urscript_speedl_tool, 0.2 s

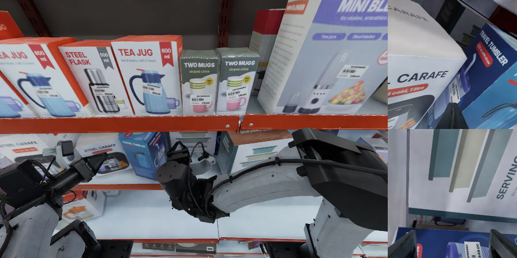R -47 381 337, -10 12 99, 22 97 -9, 61. L -312 379 313, 44 13 89, 78 -54 -31, 0. Camera 883, 0 64 77, 100 1 0

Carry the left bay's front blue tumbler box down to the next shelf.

speedl(in_tool([-0.025, -0.001, 0.013, 0.04, 0.03, 0.07]), a=5) # right
rq_move(97) # right
speedl(in_tool([-0.002, -0.001, 0.013, -0.06, -0.02, 0.00]), a=5) # left
rq_move(255) # left
